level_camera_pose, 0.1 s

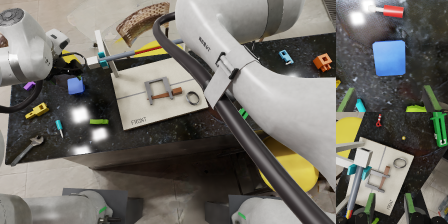R 111 533 380, 0 99 13, 56 11 -82, 40. L -390 804 403, 0 100 -1, 98 0 19, 85. Camera 917, -1 95 32, 100 1 0
R528633345500599513556511418040 L403701351500600499598500519085

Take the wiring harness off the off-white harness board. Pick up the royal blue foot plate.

R519632350500600507546506411040 L402710354500600500598500521085
